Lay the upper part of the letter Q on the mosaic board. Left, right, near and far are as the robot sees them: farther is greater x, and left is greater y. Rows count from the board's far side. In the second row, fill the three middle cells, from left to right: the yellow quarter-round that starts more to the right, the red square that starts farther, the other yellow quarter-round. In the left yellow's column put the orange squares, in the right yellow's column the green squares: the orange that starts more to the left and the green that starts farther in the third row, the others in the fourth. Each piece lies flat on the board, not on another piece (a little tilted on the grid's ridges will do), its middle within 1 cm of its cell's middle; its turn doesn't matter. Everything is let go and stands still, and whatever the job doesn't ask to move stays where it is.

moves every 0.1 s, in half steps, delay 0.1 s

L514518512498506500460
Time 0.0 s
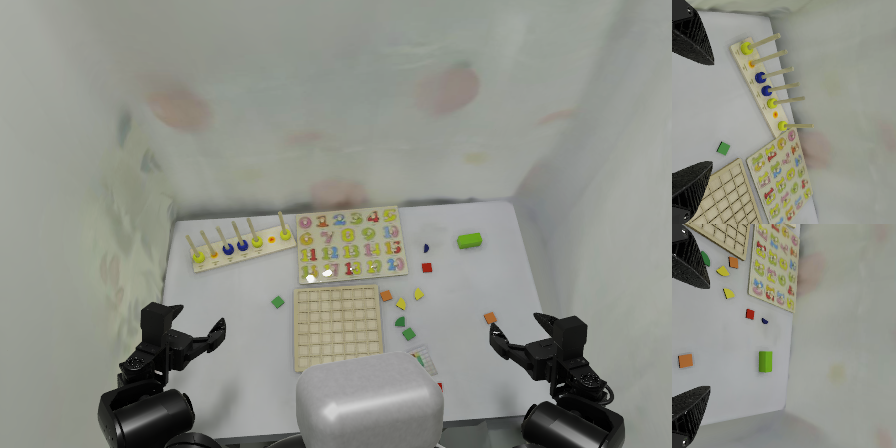C560 R594765341481557580598502522093e576757224 L426767347525559577595500469092e430756229

L530534524496510503460
L559570546490522503460
L582594563487534506470
L591612569483538507485e445496581
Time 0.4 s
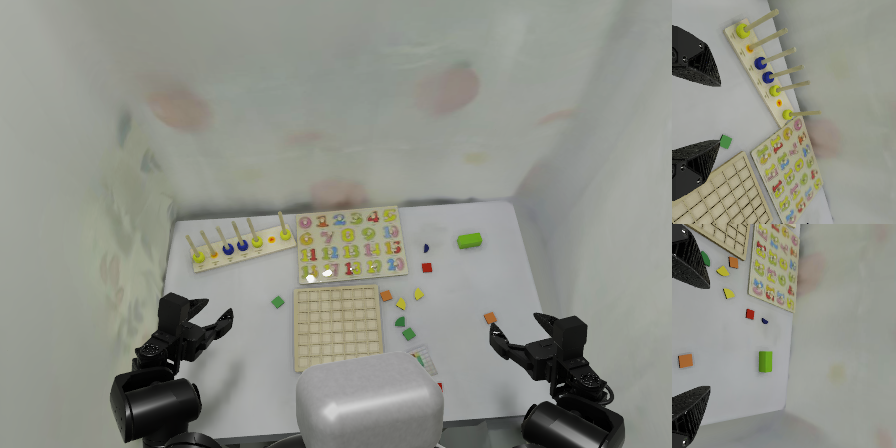C560 R594765341481557580598502522093e576757224 L436779355534564569590500456047e426756236

L591614569483540509493
L582616565484540513500
L578620563486538512500
L562612547489530510500
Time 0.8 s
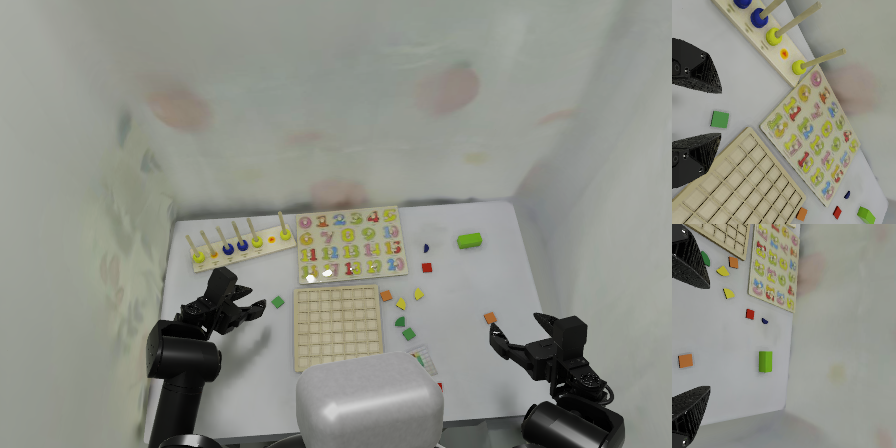C560 R594765341481557580598502522093e576757224 L453802369545573551575500433040e420755253

L545602532491522507500
L523574517493512505500
L509548509496506503500
L503520504
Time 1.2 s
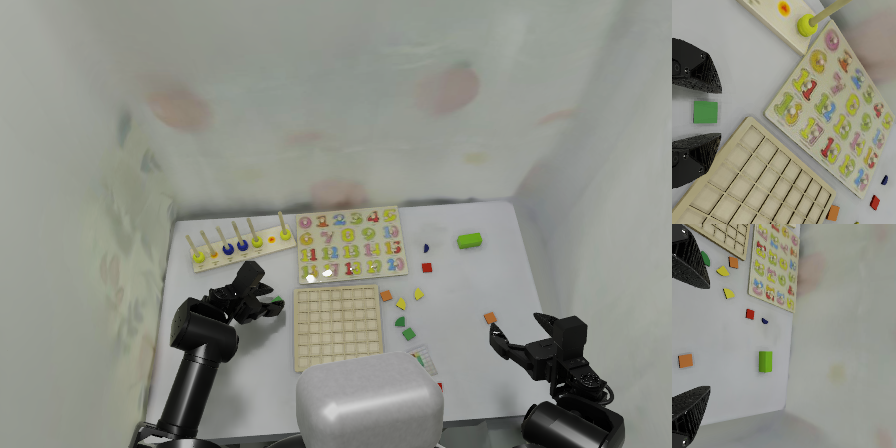C560 R594765341481557580598502522093e576757224 L459818374548576543567500426040e420754263

L500510500
hold
hold
hold
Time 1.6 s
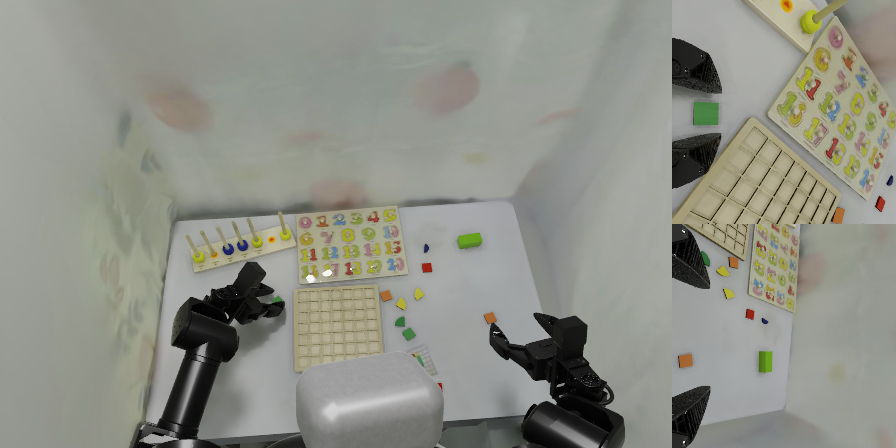C560 R594765341481557580598502522093e576757224 L459819373548577543567500426040e421754264

hold
L500504498
L497508496
L497510492
L497510492
L497510496
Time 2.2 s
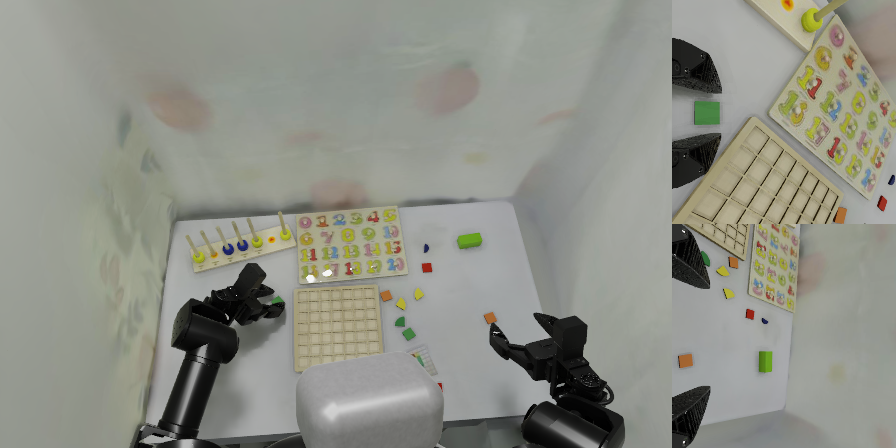C560 R594765341481557580598502522093e576757224 L459820373548577543567500425040e421755264

L498510498
L498512498
L498512498
L498514498
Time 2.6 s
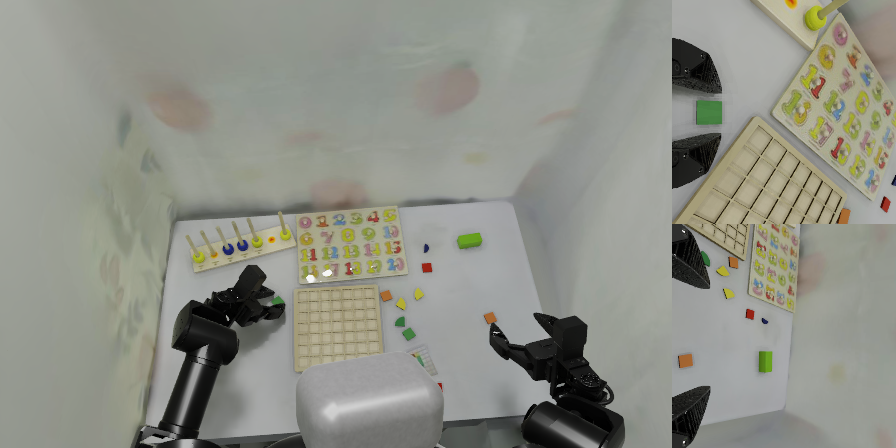C560 R594765341481557580598502522093e576757224 L459822373548577543567500425040e421755263

L500512498
L500512498
L500510500
L500510498
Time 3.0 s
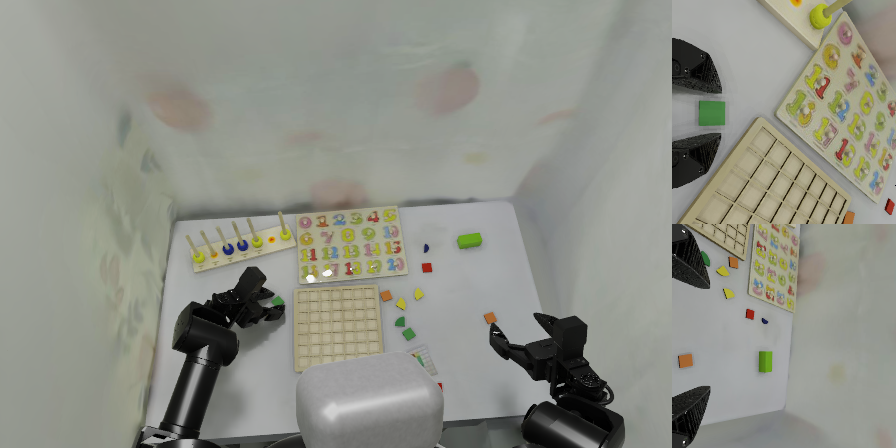C560 R594765341481557580598502522093e576757224 L459824373548577543567500426040e421755263

L500508500
L500510500
L500512498
L500500500
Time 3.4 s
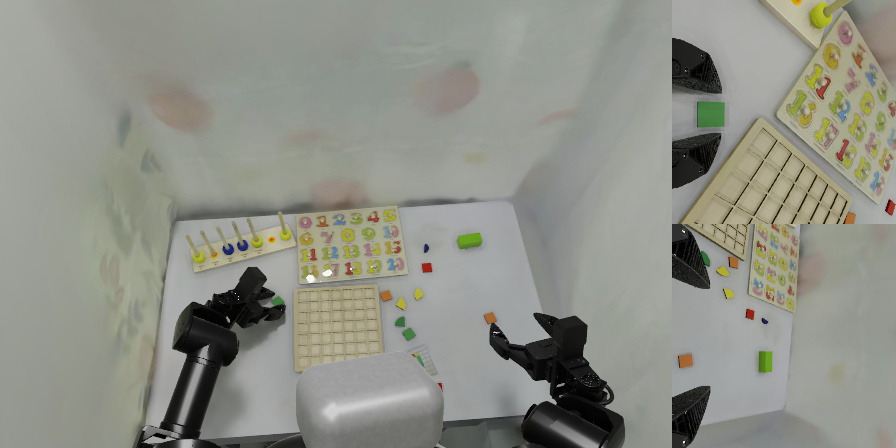C560 R594765341481557580598502522093e576757224 L459825374548576544567501425040e422755264

L500500500500500500500
hold
hold
L498502498500500500473
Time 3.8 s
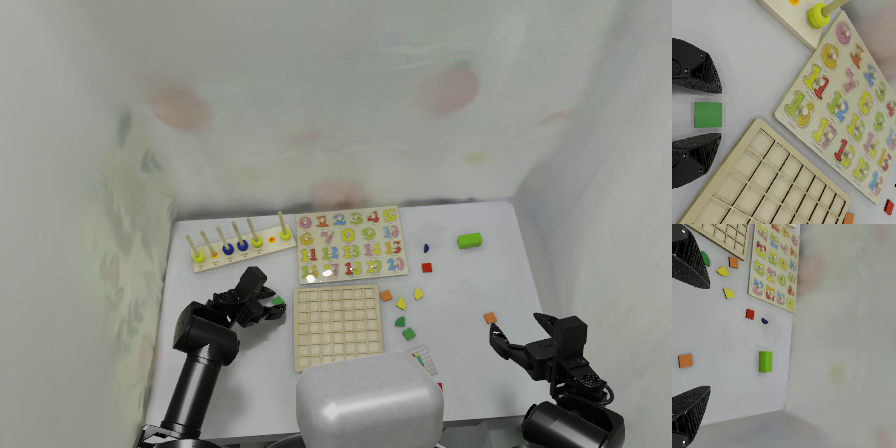C560 R594765341481557580598502522093e576757224 L459825374548576544566501425040e422755264

L498500498500500500473
L498500498500500500479
L498500498500500500491
L498500498500500500491
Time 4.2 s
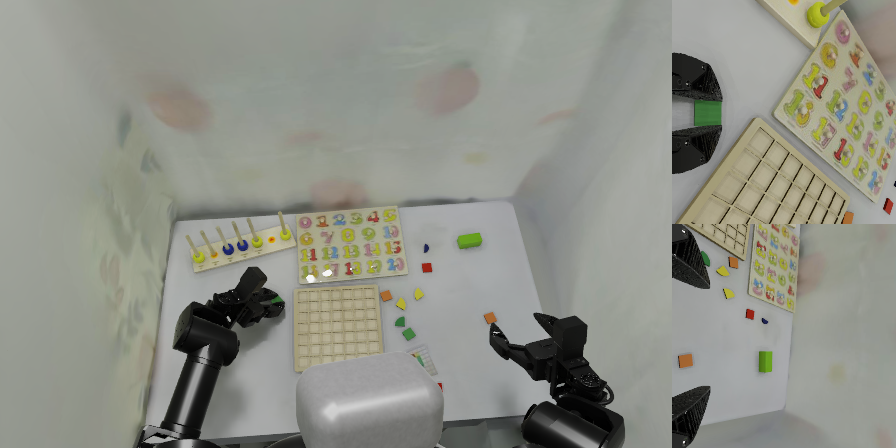C560 R594765341481557580598502522093e576757224 L459824374549576544566501425023e421755264

L498500498500500500491
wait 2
L514480496498506500490
L529458494498512500490
L591446487502534500490
L638448478502552500490
L667470469502562500490
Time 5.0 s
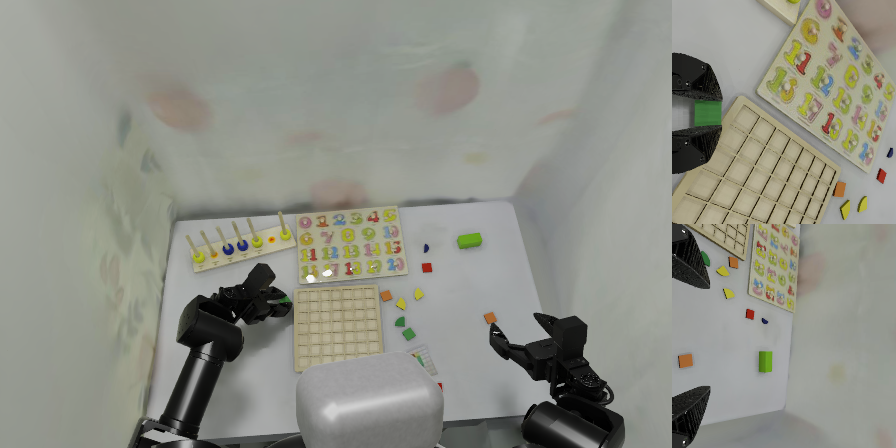C560 R594765341481557580598502522093e576757224 L474817369556577531549499413023e422753269

L667486469502564502490
L643508471500556502490
L622516478500548500490
L573526485500528500490
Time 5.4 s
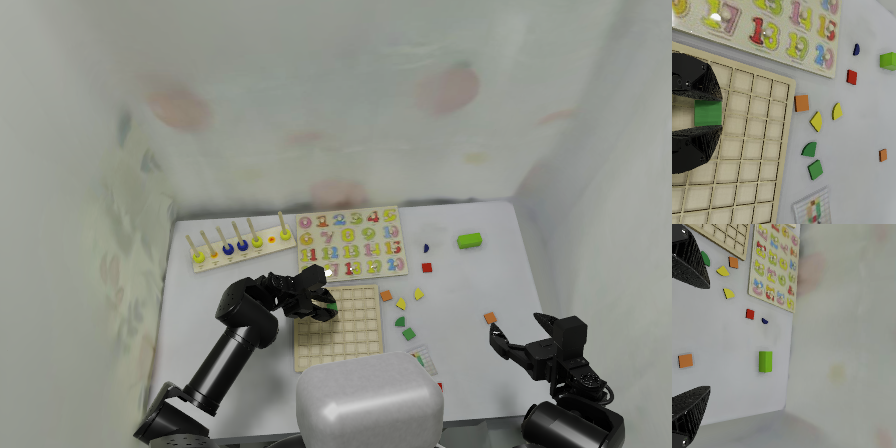C560 R594765341481557580598502522093e576757224 L503817363564577507512500401023e427752280

L540526494500514502490
L516516498
L510500502
L505494503
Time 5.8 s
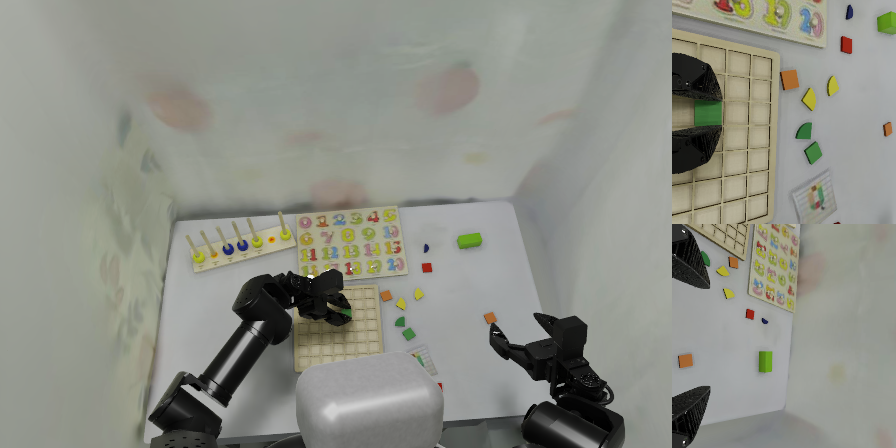C560 R594765341481557580598502522093e576757224 L507821362563577503506499400023e431751284

L505496503
L505496503
L504496501
L504496501
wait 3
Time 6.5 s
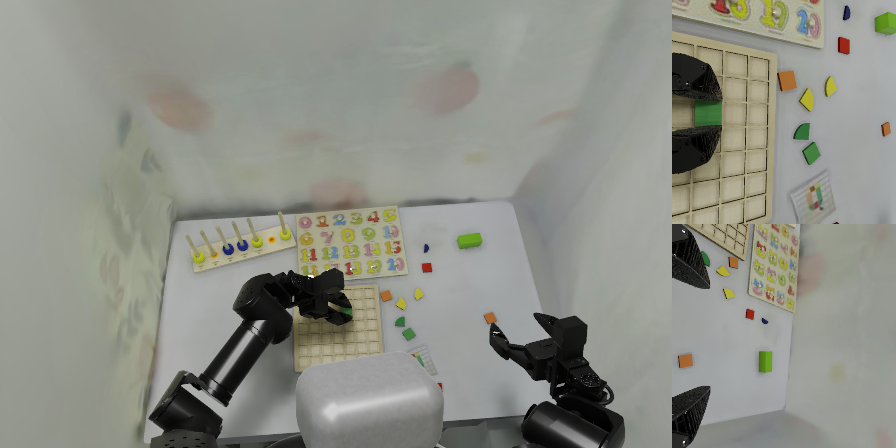C560 R594765341481557580598502522093e576757224 L508821363564577503506500400023e432751284

hold
L504504497
L506506497500502498490
L505506495
L502508498
L502508498
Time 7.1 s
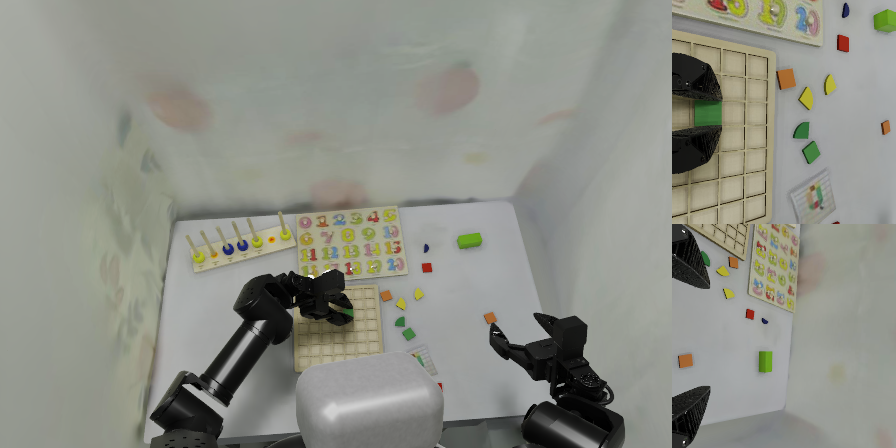C560 R594765341481557580598502522093e576757224 L509822362564577503505500400023e432751284

L500506498
hold
hold
hold
L500500500500500498518
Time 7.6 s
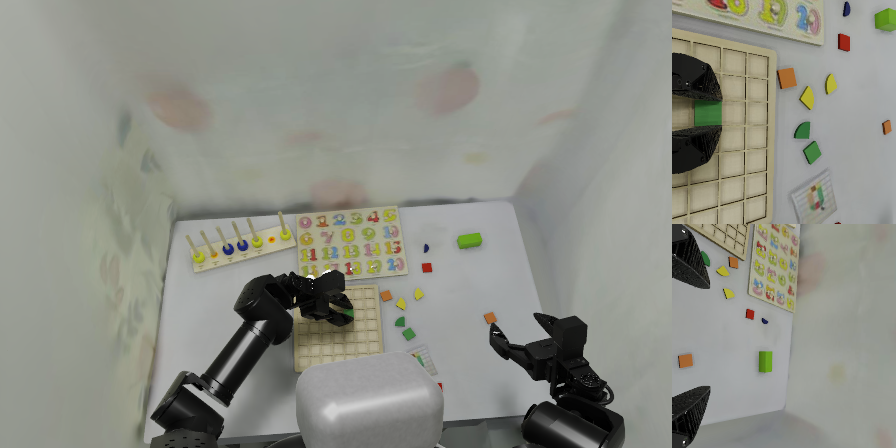C560 R594765341481557580598502522093e576757224 L509822362564577503505500400023e432751284

L500498500500500498518
L509478507500496500514
L522458515500492500505
L573452542502480498500
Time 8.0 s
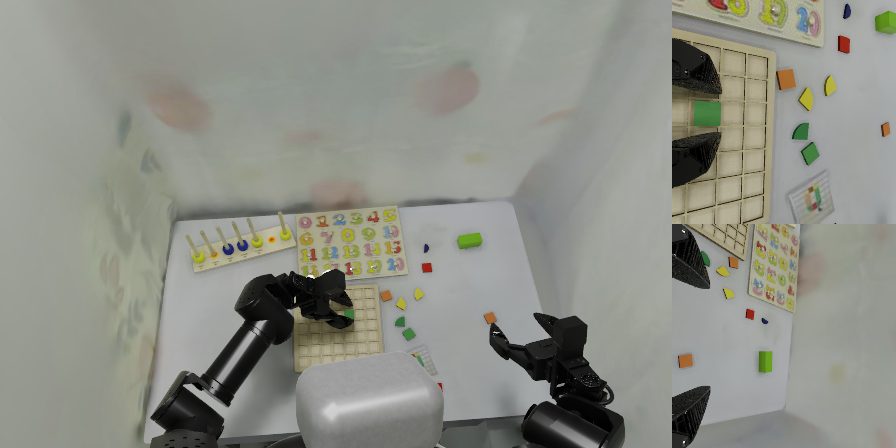C560 R594765341481557580598502522093e576757224 L510819363564577504508499400039e436751286

L613462568502468500500
L623486563502470498500
L605512551502474498500e587478540
L557534528498484498500e545478530
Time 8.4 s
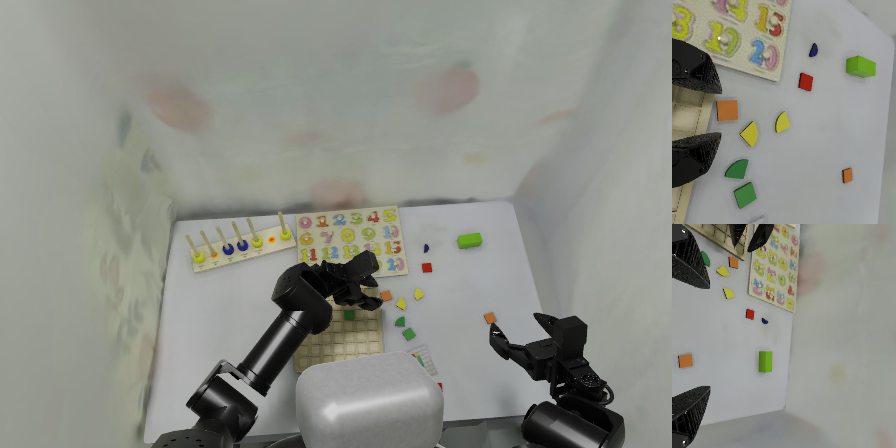C560 R594765341481557580598502522093e576757224 L531817376562576520530500405039e450750290

L526532512500496502500
L505520505
L504506499
hold
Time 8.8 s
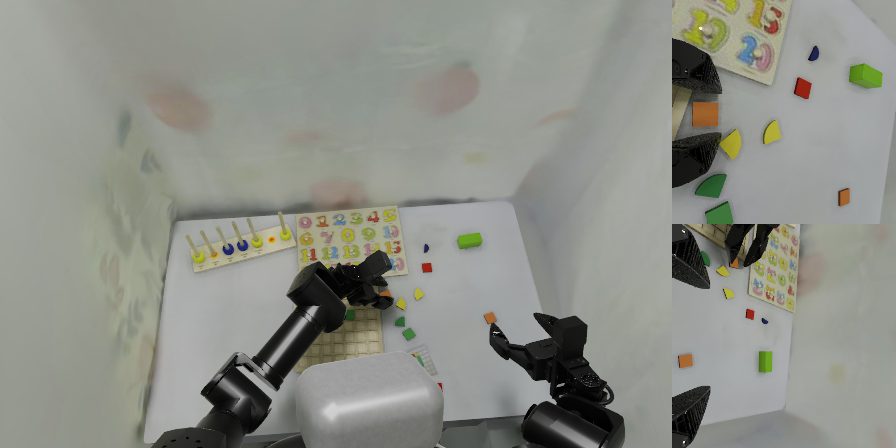C560 R594765341481557580598502522093e576757224 L534821377561577521532500405039e455748293

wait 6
L500506498
L500512498
L499514496
L499514494e485494510
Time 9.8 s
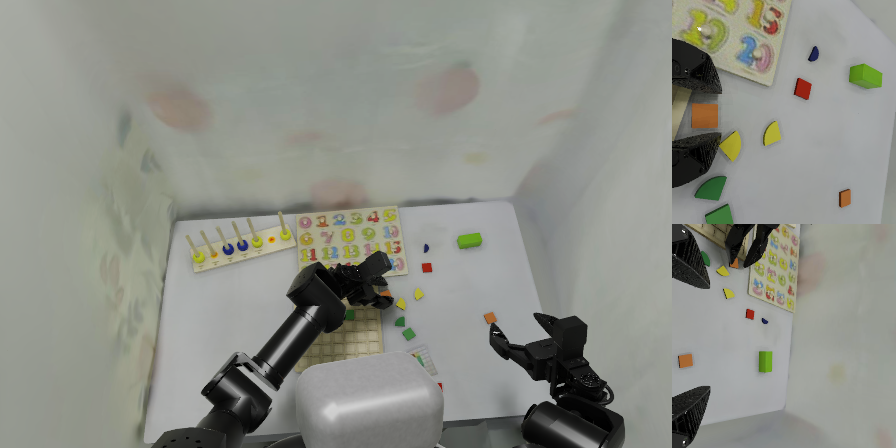C560 R594765341481557580598502522093e576757224 L534822377561576521532501405039e455747293

L501510494498498498500e482492513
L492512499
L494512501
L498510500
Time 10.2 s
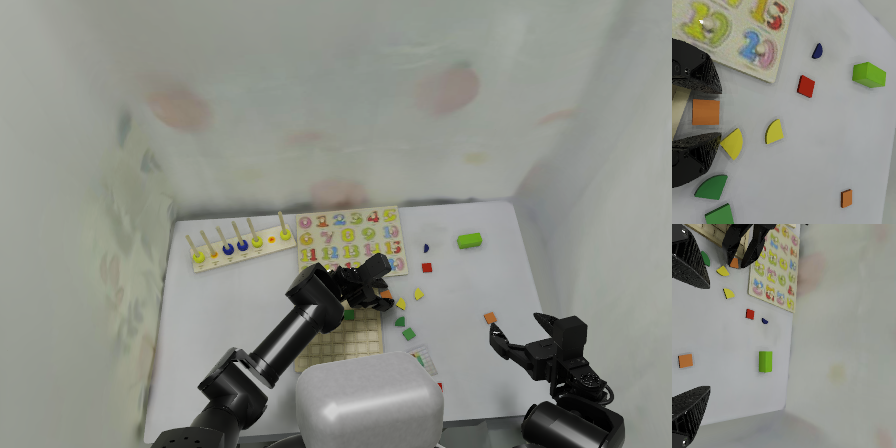C560 R594765341481557580598502522093e576757224 L534824377561576521533500406039e453747295

L500504500500500500473
L502498500500500500473e486490514
L500500498500500500480e484490515
L492502503503502504491
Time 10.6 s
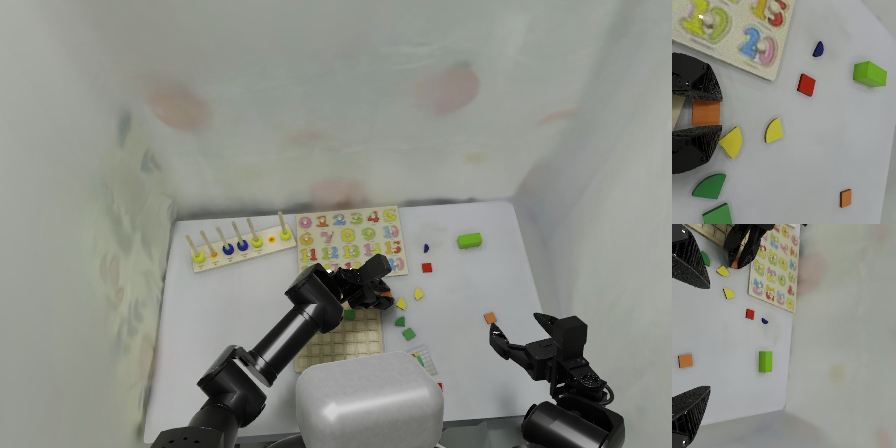C560 R594765341481557580598502522093e576757224 L535824377562576521533500406023e452746296

L498502500500502502490
L502500498498500500490
hold
hold
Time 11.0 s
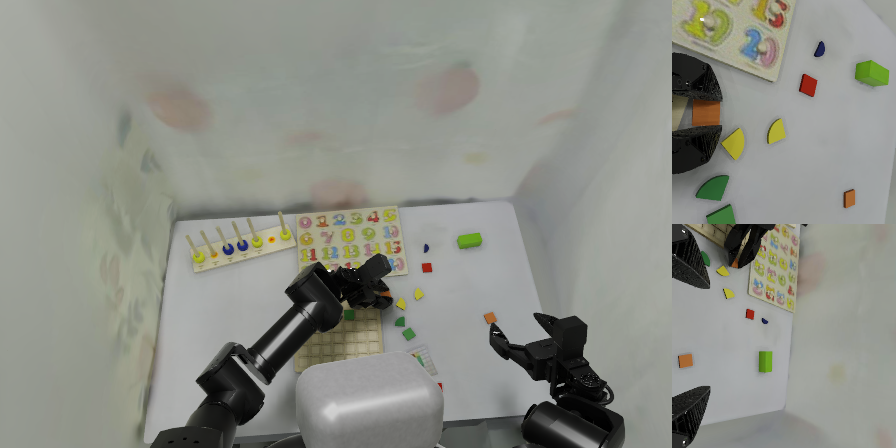C560 R594765341481557580598502522093e576757224 L535825377561576521533500405023e452745296

hold
hold
hold
L487480496500502500490
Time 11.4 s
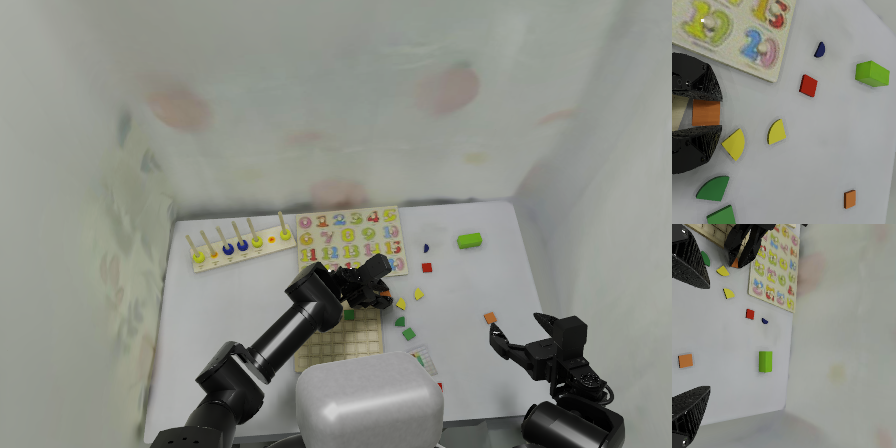C560 R594765341481557580598502522093e576757224 L535825377561577521532500405023e449745296

L476462491500504500490
L432454476502514498490
L393458457500522498490
L360482454500524502490
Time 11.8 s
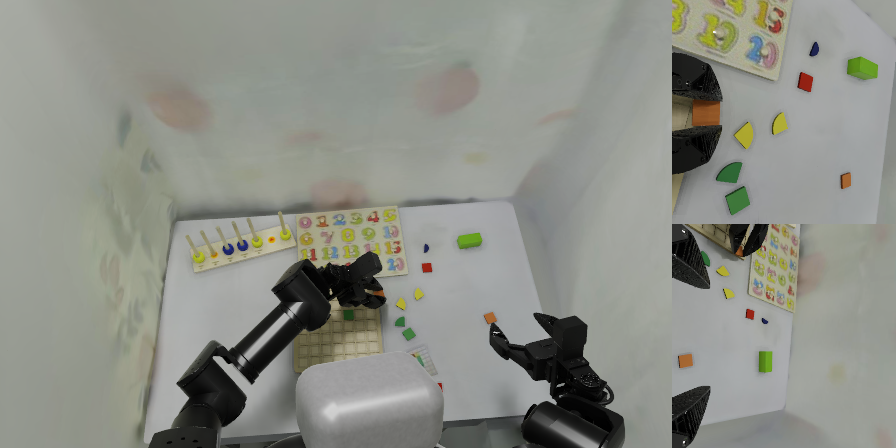C560 R594765341481557580598502522093e576757224 L522817372563576515523499403023e437745294

L364492453502526502490
L378512457500520502490
L398524465498516500490
L438528475498510500490
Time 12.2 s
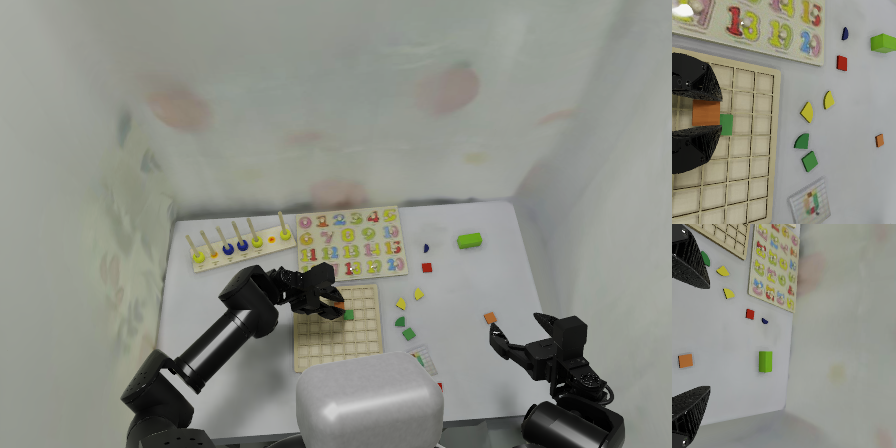C560 R594765341481557580598502522093e576757224 L499817363565576505507500400023e418743289

L462530489500504502490
L489522494
L493522497
L500514498
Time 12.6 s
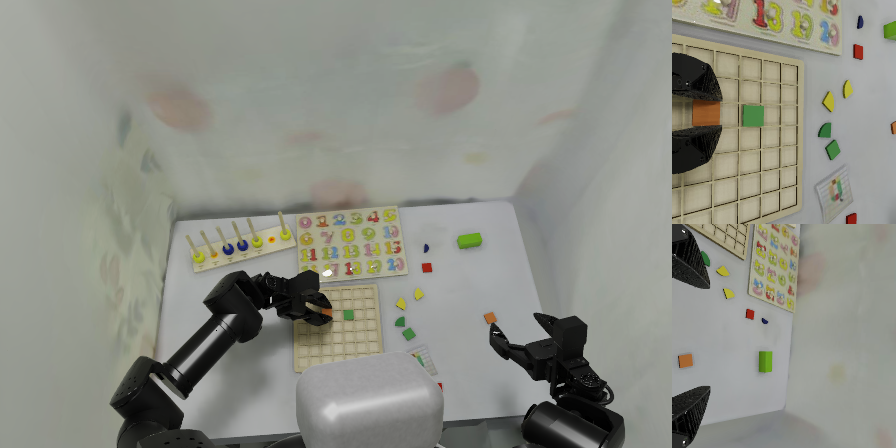C560 R594765341481557580598502522093e576757224 L494821362564576504505501400023e415742287

L502506498
hold
hold
hold
R501512506500500500460 L502500498500500500517
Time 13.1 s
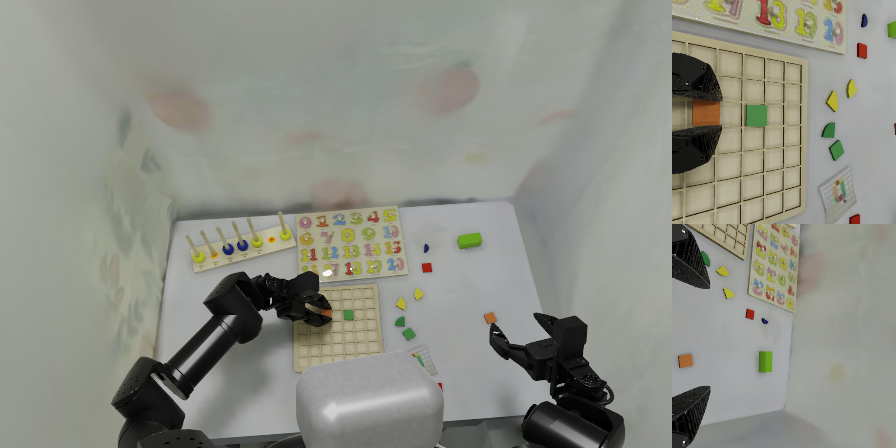C560 R594765341481557580598502522093e576757224 L494822362564576504505500400023e416742287

R504524512498498500460 L502500498500500500517
R505550519496498501460 L496476499500494498514
R508564529496496499469 L490454499500488498506
R507574531494496499484e532494499 L468426503501464494500
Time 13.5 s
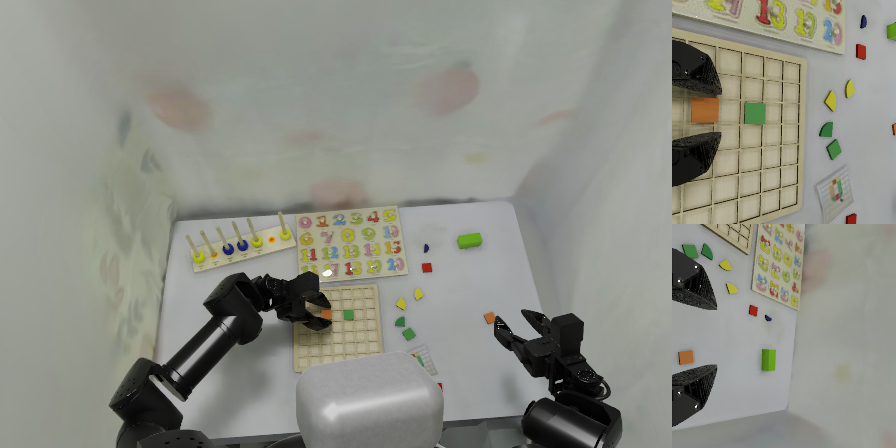C560 R595773345480558579597501524048e577757224 L494818361565576506509500400039e412742283

R507574533494496499492e543492502 L450412501502444490500
R508576527493494497500 L432422494504436489500
R508580527494494499500 L428432492507436491500
R507576531494494499500 L422442489505434491500
